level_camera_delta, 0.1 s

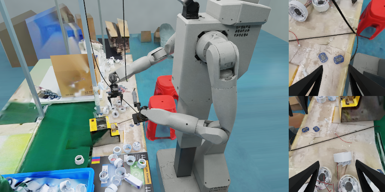R -214 930 1243, 16 66 -73, -98 2 -21, 71. L -45 954 1094, -23 78 58, 93 1 37, 49. Base. Camera 1024, 0 56 83, 100 0 0

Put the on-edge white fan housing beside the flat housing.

R498514499501499501501 L499514504500500500499 B500500500
